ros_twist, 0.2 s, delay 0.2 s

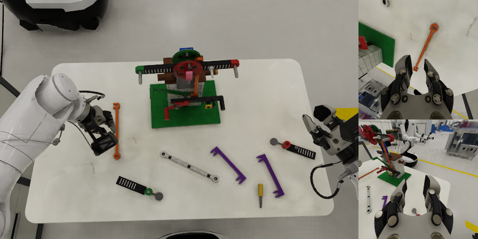R 452 -315 260, 87 49 -4, 49 -87 0, 40. L 506 260 101, -2 -33 -94, -36 88 -30, 29. Camera 186 53 897, 39 -2 -92, -6 -100 0

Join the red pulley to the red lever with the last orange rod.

right_twist: {linear: {x: -0.001, y: 0.000, z: -0.002}, angular: {x: 0.00, y: 0.00, z: 0.00}}
right_gripper: {position: 0.040}
left_twist: {linear: {x: 0.003, y: 0.000, z: -0.033}, angular: {x: 0.20, y: -0.08, z: -0.20}}
left_gripper: {position: 0.028}
